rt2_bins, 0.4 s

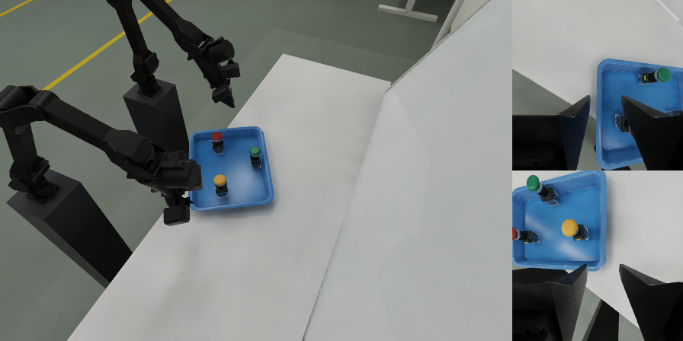R 407 -112 151, 17 39 -91, 50 -83 -26, 40. L 334 284 143, 50 3 -86, 50 -83 26, 40. Camera 765 -477 874, -25 56 -79, 91 41 0

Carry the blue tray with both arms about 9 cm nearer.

1 128 128 128 128 128 128 137 128 128 128 128 128 128 137
